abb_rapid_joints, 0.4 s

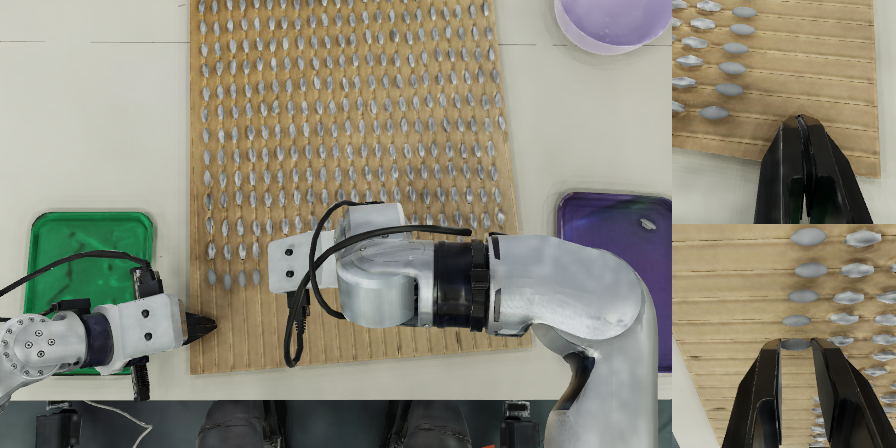R joints -93 -26 82 -7 36 80 48, 250 -29 39, -1 -2 -100, 100 9 -2, 18. L joints -51 90 -93 -13 -46 -20 -27, 196 137 16, 16 -75 -64, -98 -19 -2, 0. Camera 146 12 721, 22 -1 -98, 2 -100 1
T_ROB_R: MoveAbsJ [-92.9,-26.3,81.7,-7.0,35.8,79.9,47.6], vmax, fine, tool0;
T_ROB_R: g_MoveTo 17.6;
T_ROB_L: MoveAbsJ [-51.2,90.2,-93.1,-12.9,-45.7,-19.8,-27.0], vmax, fine, tool0;
T_ROB_L: g_MoveTo 0.0;

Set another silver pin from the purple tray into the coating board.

T_ROB_R: MoveAbsJ [-94.9,-25.6,84.7,-6.0,41.0,77.6,42.1], vmax, fine, tool0;
T_ROB_R: g_MoveTo 10.8;
T_ROB_L: MoveAbsJ [-50.9,90.0,-93.7,-12.9,-45.1,-18.3,-27.0], vmax, fine, tool0;
